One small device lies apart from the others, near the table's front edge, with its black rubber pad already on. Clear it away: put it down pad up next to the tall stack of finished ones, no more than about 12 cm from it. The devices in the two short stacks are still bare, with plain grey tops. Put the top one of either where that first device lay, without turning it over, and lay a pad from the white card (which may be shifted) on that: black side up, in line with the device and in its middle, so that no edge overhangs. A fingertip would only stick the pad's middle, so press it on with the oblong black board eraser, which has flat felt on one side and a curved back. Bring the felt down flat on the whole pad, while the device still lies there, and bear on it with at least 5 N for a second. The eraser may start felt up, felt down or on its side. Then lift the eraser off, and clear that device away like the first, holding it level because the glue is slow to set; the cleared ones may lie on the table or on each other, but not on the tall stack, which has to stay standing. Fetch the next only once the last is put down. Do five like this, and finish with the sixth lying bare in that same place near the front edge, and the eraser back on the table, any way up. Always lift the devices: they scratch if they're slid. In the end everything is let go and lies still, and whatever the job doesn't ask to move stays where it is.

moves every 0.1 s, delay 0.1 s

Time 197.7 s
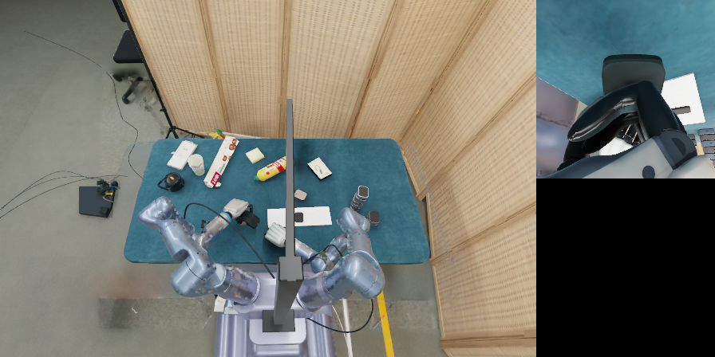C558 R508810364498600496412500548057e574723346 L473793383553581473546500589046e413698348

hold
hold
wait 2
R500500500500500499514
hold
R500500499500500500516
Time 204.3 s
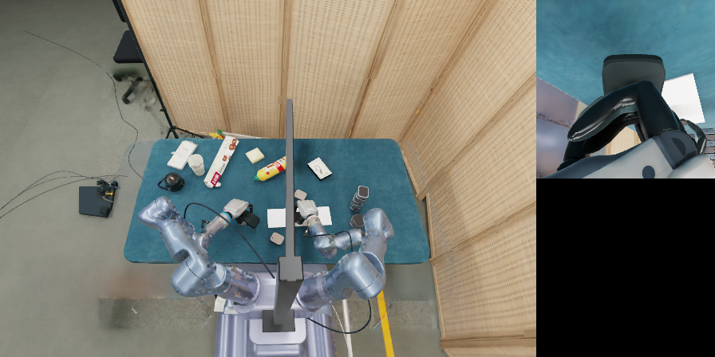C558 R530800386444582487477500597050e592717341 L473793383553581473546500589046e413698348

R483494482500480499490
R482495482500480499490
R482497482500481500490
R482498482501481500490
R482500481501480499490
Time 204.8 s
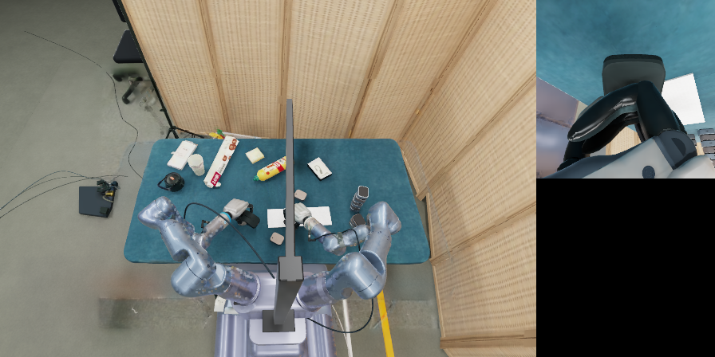C558 R520798377451581468446500584050e595710344 L473793383553581473546500589046e413698348

R483501482501480499490
R483502482500480499490
R484504484500481499490
R491503491501488499490
R493505492501490499490
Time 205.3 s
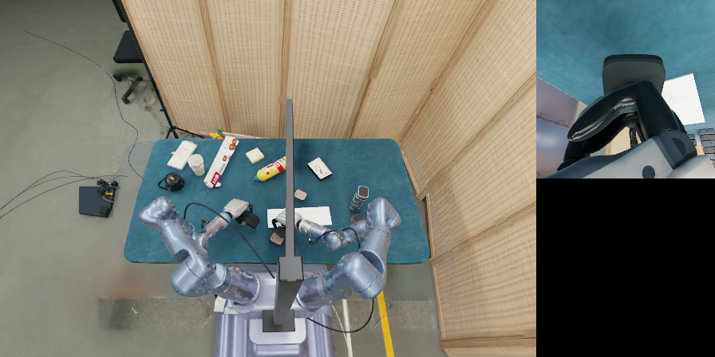C558 R512799368464582455423500564050e593707346 L473793383553581473546500589046e413698348

R492506491500489500490
R491507491501489500490
R493506493501491499490
R496503495501495500490
R498504499501497500490
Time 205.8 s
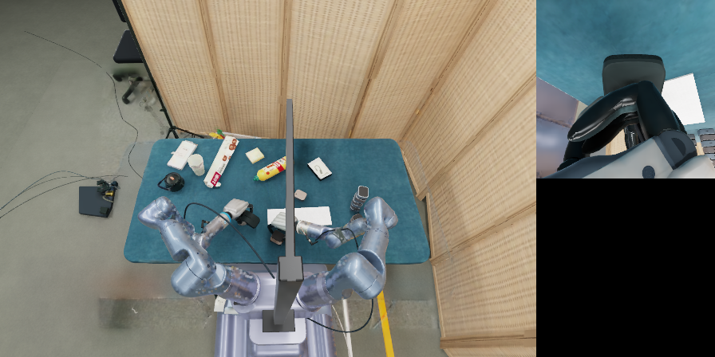C558 R509801365470582451415500552050e591708347 L473793383553581473546500589046e413698348

R499506499500497500490
R499507498500496499490
R499507498501496499490
R499506499
R499505500
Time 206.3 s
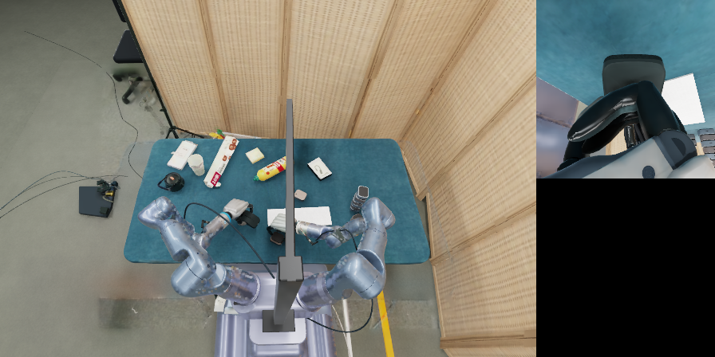C558 R508805364473582450412500548050e590709347 L473793383553581473546500589046e413698348

R499502500
hold
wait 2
R499500500
R498500499
R498501499
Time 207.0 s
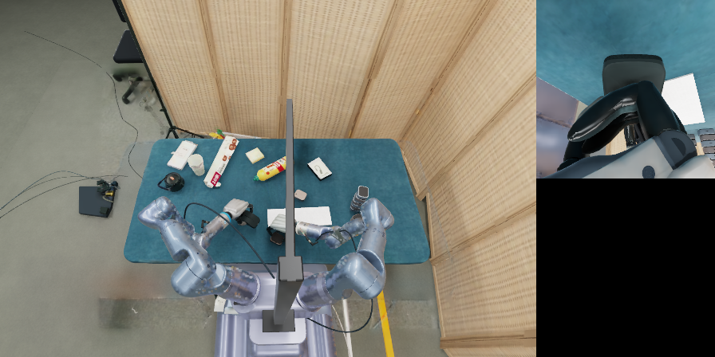C558 R508805364473582450412500548050e589710347 L473793383553581473546500589046e413698348

R499501500
R500502500
R500502501
R500502500
R500502500
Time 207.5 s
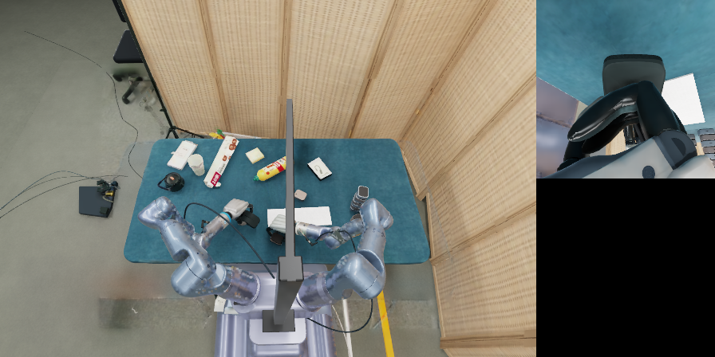C558 R508806364473582450412500548050e589711347 L473793383553581473546500589046e413698348

R500502500
R500502500
R501503500
R501503499
R500500500
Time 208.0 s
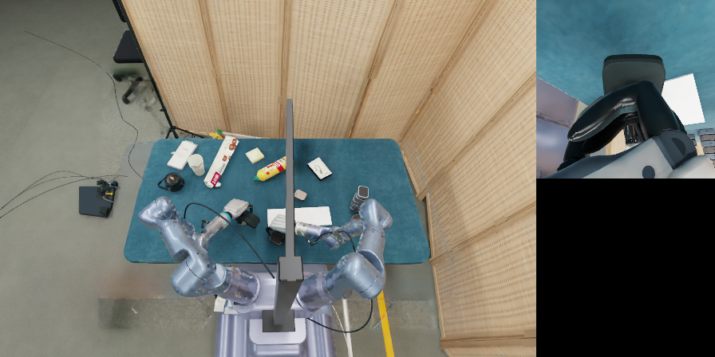C558 R507806365472582450412499548050e589711347 L473793383553581473546500589046e413698348

hold
hold
hold
R501500500500500500520
R501500501500500500520
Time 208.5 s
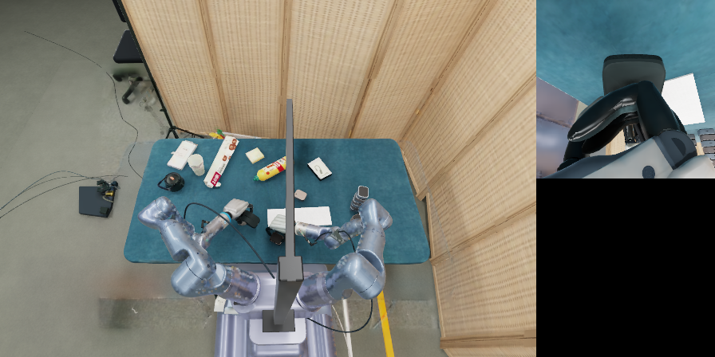C558 R507806364473582450412500548051e589711347 L473793383553581473546500589046e413698348

R501500501500500500511
R500500501
hold
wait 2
R500495500
R500490500
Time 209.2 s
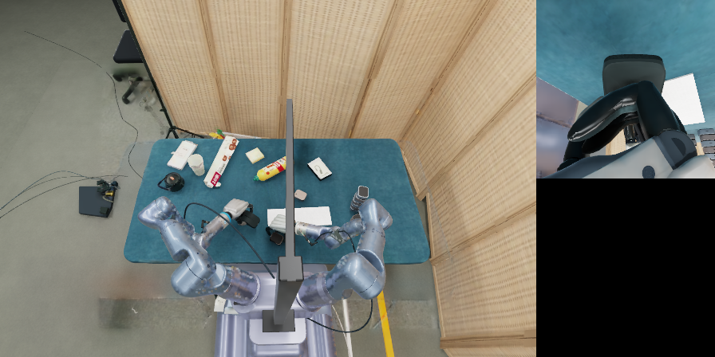C558 R508806364473582450412500548060e589710347 L473793383553581473546500589046e413698348

R499483501
R499479501
R499486501
R500495500
hold
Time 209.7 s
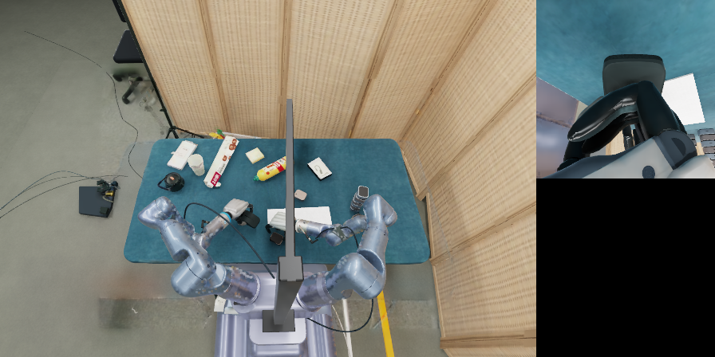C558 R507800365473582450412500548060e591705348 L473793383553581473546500589046e413698348

hold
hold
hold
R511499502500500500514 L509501494
R523498505500500500514 L519502489
R534499508501500499508 L529501484
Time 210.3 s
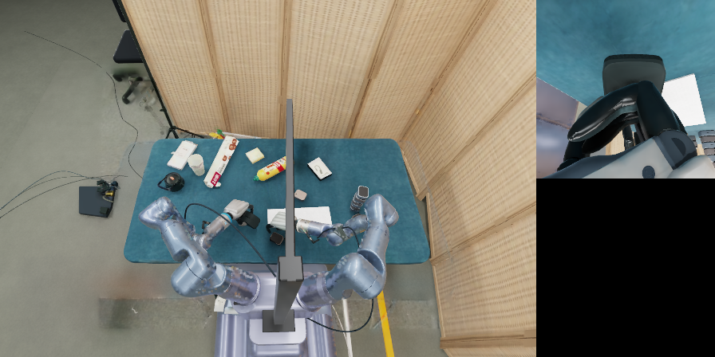C558 R511799365472581449412500548070e592704347 L477794380552581473546500589046e415700348

R537498508 L531500484
R534498507 L529500484
R533498507 L529500484
R534498507 L531500484
R534498507 L532500483500501499490
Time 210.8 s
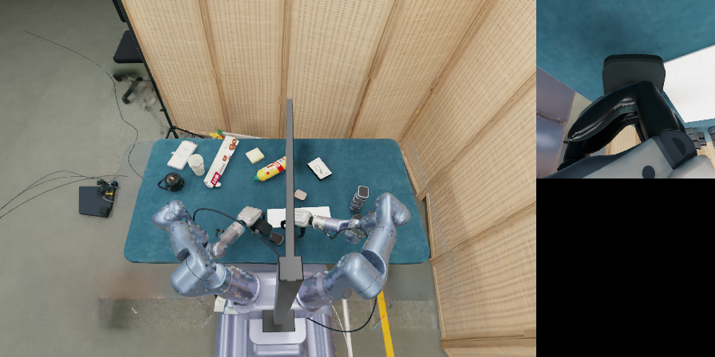C558 R526797368472581449412500548070e597698346 L490795373552581473546500589046e421708349

R529498505 L531503483
R524498504 L528505484
R520499503 L525505486
R512500502 L515503493
R505500501 L509507497
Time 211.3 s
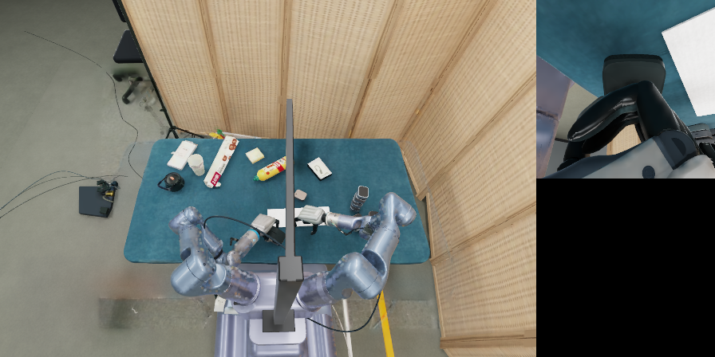C558 R538796371472582450412500548070e600695345 L504797365552581472547500588046e431718349

R501500500 L505512499
L505512497
L504510496
L503507497
L502506498
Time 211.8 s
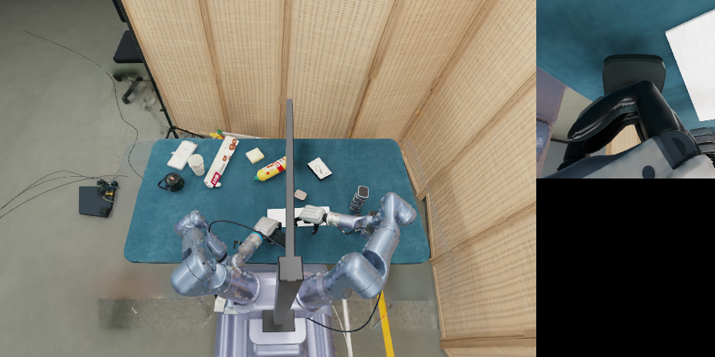C558 R539796371473582450412500548070e600695344 L506801364552581473547499588046e434722347

L501505499
L499505498
L498506497
L498507497
L497508496
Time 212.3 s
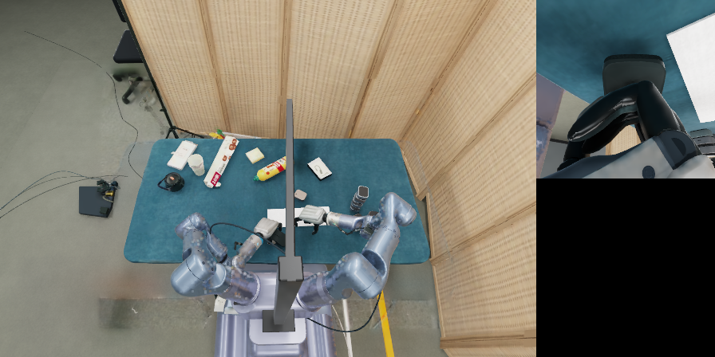C558 R539796371473582450412500548070e600695344 L506803364553581474547498588046e434724346

L497506496
L497506496
L497506496
L497506496
L497506496
L497506496
L497506496
L497506496
L497506496
L497506496
L497506496
L497506496
L497506496
L497506496
L497506496
L497506496
L497506496
L497506496
L497504497
L497502498
L498499500
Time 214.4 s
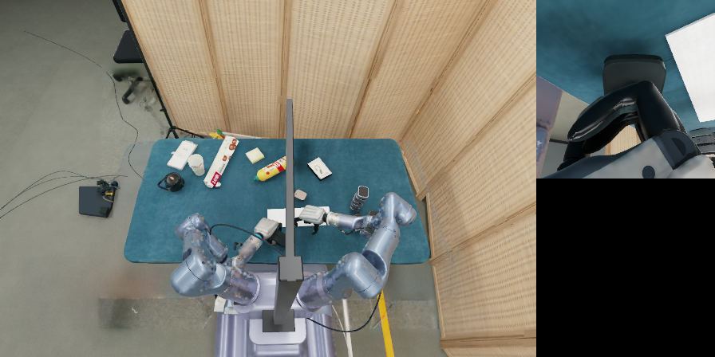C558 R539796371473582450412500548070e600695344 L506803364553581474547498588046e434723346

L499497501
R489500497502500500500 L494486501499501501490
R478500495503500499500 L489476501500503500490
R469497493502500499500 L477482503501504500490
R468496494503500498500 L467493501501504501490
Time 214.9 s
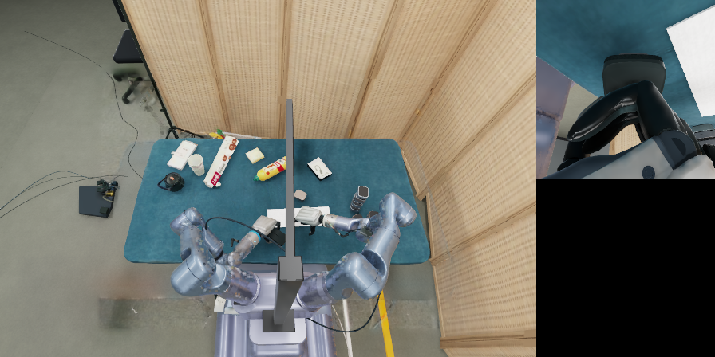C558 R533796370475585454412500547070e600696344 L502796364552580471550499587046e429717348

R466495493503501499500 L462498498500505501490
R476496494 L475498498500504500490
R477498494500501500500 L475503499500503501490
R473498495503500498500 L471507498500504500490
R465496490502500499500 L462510499500505501490
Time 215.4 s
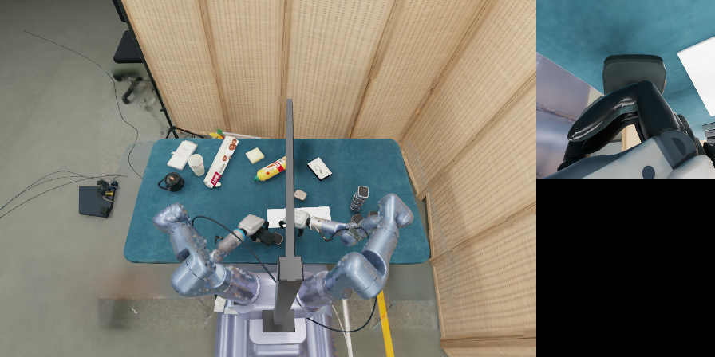C558 R520795367479589460412500547070e598699345 L486797364550580467555499583046e419709348

R474497493 L474506498500504501490
R481501495500501501500 L480510499501504502490
R485504498502500499500 L484514499500504500490
R485504496 L483515498500503501490
R488503496501500500500 L488512498
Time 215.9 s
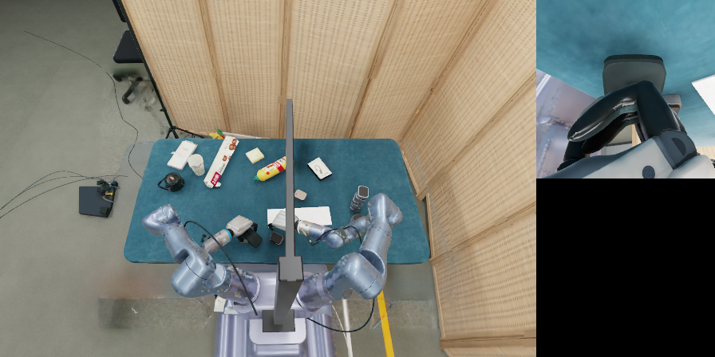C558 R510796365480591462412500547070e593703347 L475802364547581465560500580046e414707345

R491503497 L492510498500502500490
R494502497 L495506498
R496503499 L498506498
R498505500 L499507499
R498505499501500499500 L499508499
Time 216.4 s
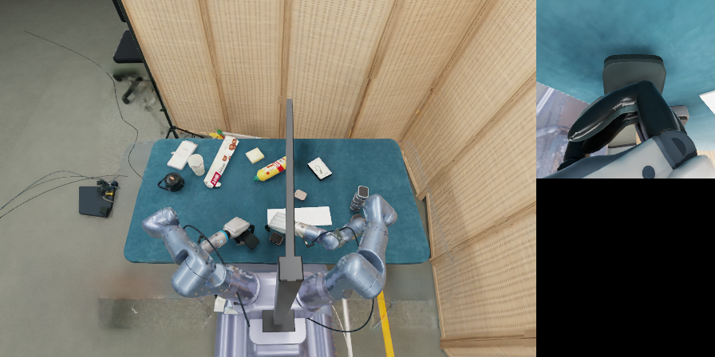C558 R508798365480591464412500547070e590706348 L473806363546581464562500579046e414709344

R498505498 L500508498
R499503499 L500506498
R499503500 L500505498
R499504499 L500505499
R499503498 L500503499
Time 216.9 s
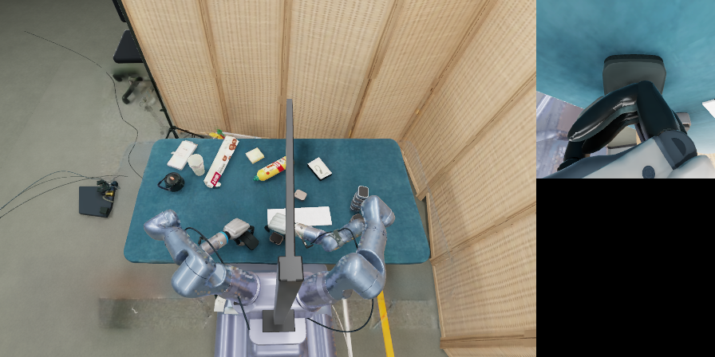C558 R508799365481592465412500547070e589707348 L473808363546581464562500579046e414711343

hold
hold
hold
R500508499 L500501499499501500514
R499516499
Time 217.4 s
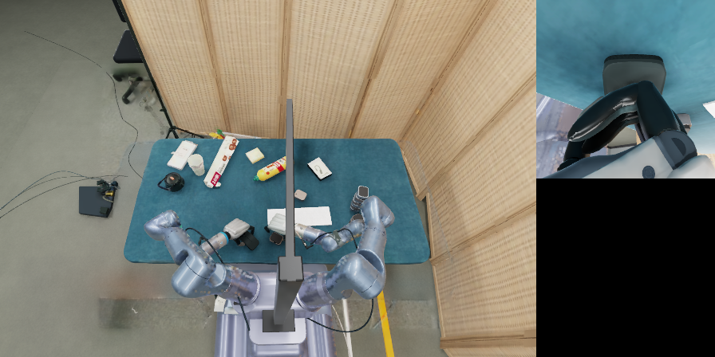C558 R507801365481591465412500547070e589709347 L473809363547581464562500579047e415712343

R500521499 L500501499500501500521
R499522499 L499500500501500500516
R500516499500500500494 L500495500500500500511
R500510498500500500494 L501491500500500500507
R500504499500500500490 L500481502500500500505
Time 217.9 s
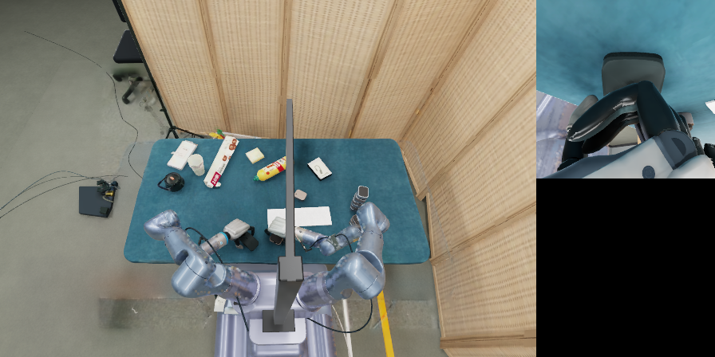C558 R507809365481591464412500547070e587715346 L473808362546581463563500578066e414710344

R499501500500500500491 L500473502
R499500500500500500492 L500473504
R499500500500500500495 L500476504
R500500500500500500493 L500476514
R500500500500500500495 L499474523
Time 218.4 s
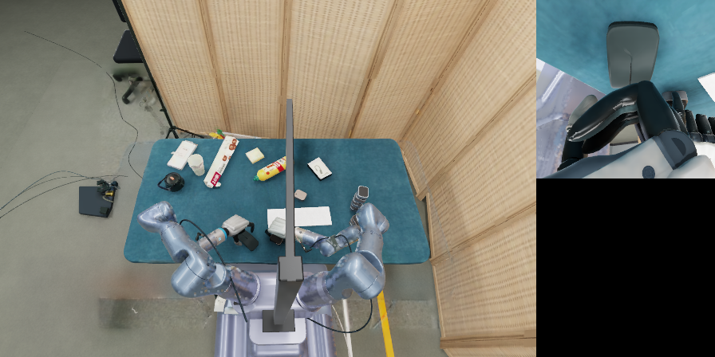C558 R507810365481591464412500547057e587716345 L473795364546580462562501578066e413699347

R500500500500500500486 L499480532
R500500500500500500486 L500488535
R500500500500500500486 L500494523
R500496500 L500493517
R500491500 L500492518
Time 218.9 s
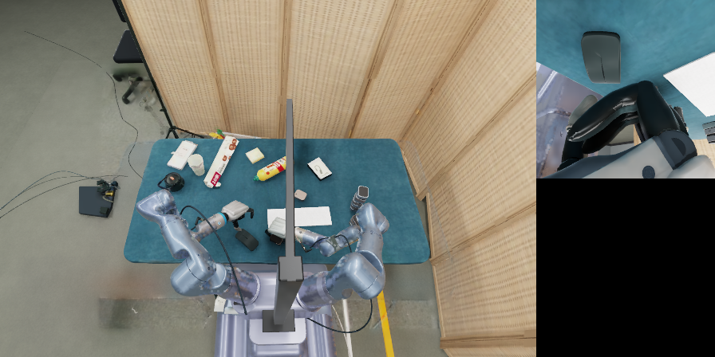C558 R507810364481591464412500547057e588715345 L472789376546580462562501578066e415690351

R502482496500502500490 L500493516
R505475492500505501490 L501498506
R515476489500508501490
R527480490500510500490
R532482489499511500490
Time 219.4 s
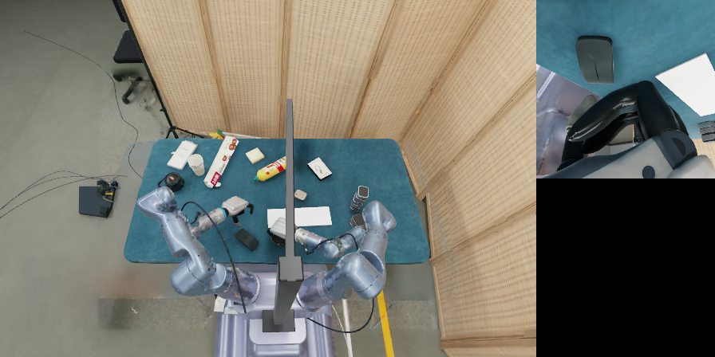C558 R511800360478592466415500553057e593711344 L472787380546581463562500578066e416688352

R533484493500511500490
R535488496500511500490
R536489498500510500490
R524492499500506500490
R525493501501507500490
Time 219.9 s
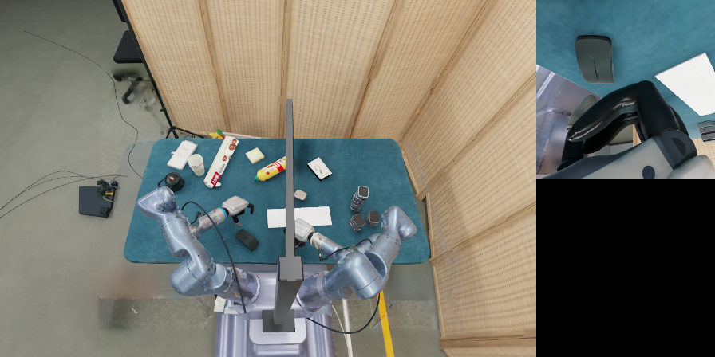C558 R529794357473591470426500568057e605706336 L472787380546581463562500578066e416688352

R531492501500509500490
R538492502500510500490
R524494502501506500490
R524495502501506499490
R530494503500508500490
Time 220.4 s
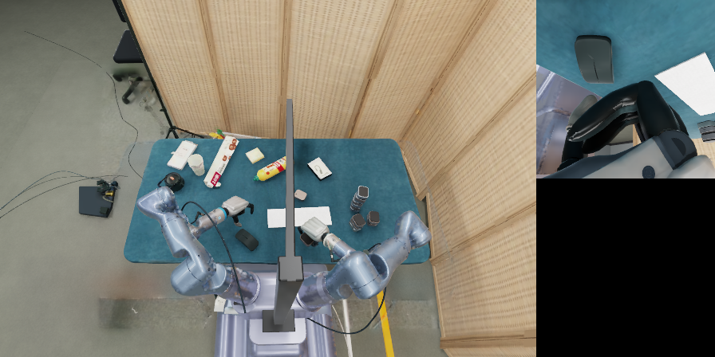C558 R542791358468591474436500577057e612701330 L472787380546581463562500578066e416688352

R538494505500510500490
R525496503501506499490
R526497504501506499490
R531496505500508500490
R540496507501510498490
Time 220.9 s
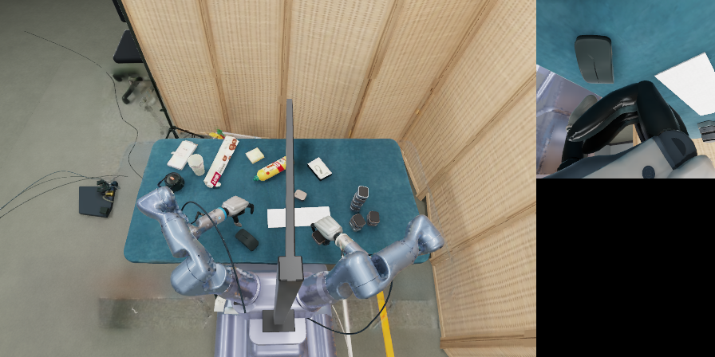C558 R555789359464591478447500585057e616696325 L472787380546581463562500578067e416688352

R525496504501506499490
R525497505500506499490
R531497507500508500490
R539497508501510499490
R525497506501506499490
